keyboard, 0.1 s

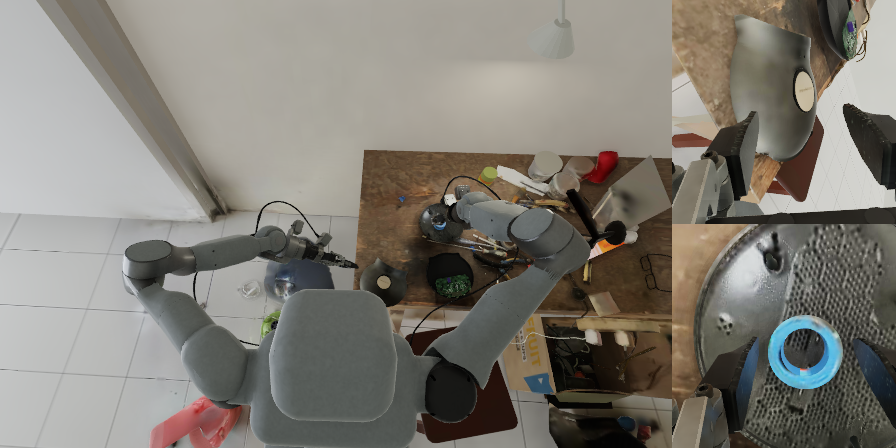R 384 1200 581, -4 96 28, 99 0 14, 60. L 44 1144 386, 86 49 -15, 43 -85 -31, 51. Camera 1233, -1 90 43, 100 1 0

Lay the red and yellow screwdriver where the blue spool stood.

-
